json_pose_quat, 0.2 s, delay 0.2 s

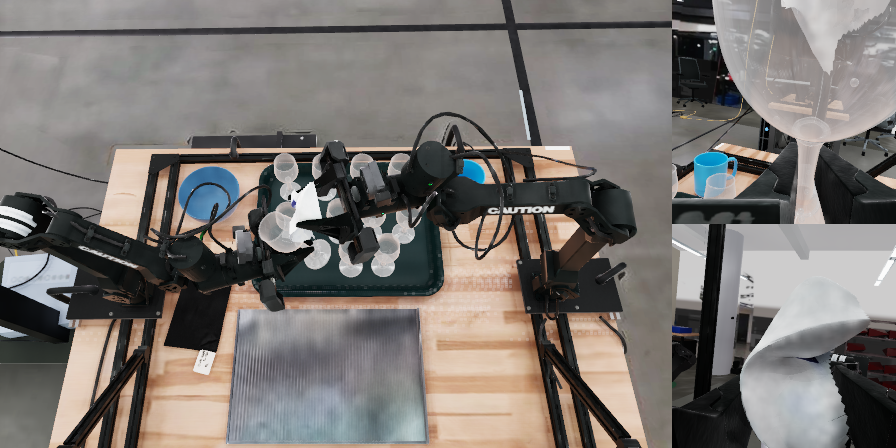R -10 61 465, -30 92 26, 95 28 11, 38. L -5 61 312, 23 -97 12, -97 -21 11, 8. Camera -302 4 1047, 42 1 -91, -1 -100 -1
{"right": {"position": [-0.010, 0.061, 0.465], "rotation": [0.617, -0.327, -0.511, -0.501], "gripper": 0.038}, "left": {"position": [-0.005, 0.061, 0.312], "rotation": [0.498, 0.541, -0.380, 0.560], "gripper": 0.008}}

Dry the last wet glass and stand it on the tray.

{"right": {"gripper": 0.035}, "left": {"position": [-0.003, 0.062, 0.312], "rotation": [0.442, 0.635, -0.255, 0.580], "gripper": 0.000}}
